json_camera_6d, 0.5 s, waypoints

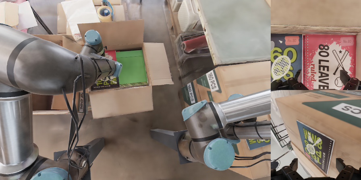R 718 222 807, 69 55 47, -17 -51 84, 87. L -239 -202 949, -10 18 98, -15 -98 17, 88. Camera 1150, 10 -24 -97
{"right": {"position": [0.718, 0.222, 0.807], "rotation": [-0.707, 0.658, 0.259, -0.168, -0.512, 0.843], "gripper": 0.087}, "left": {"position": [-0.239, -0.202, 0.949], "rotation": [-0.984, 0.127, -0.122, -0.146, -0.975, 0.166], "gripper": 0.088}}

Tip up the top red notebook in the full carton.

{"right": {"position": [0.705, 0.107, 0.778], "rotation": [-0.533, 0.803, 0.266, -0.395, -0.515, 0.761], "gripper": 0.087}, "left": {"position": [-0.243, -0.196, 0.977], "rotation": [-0.984, 0.125, -0.130, -0.147, -0.974, 0.175], "gripper": 0.088}}
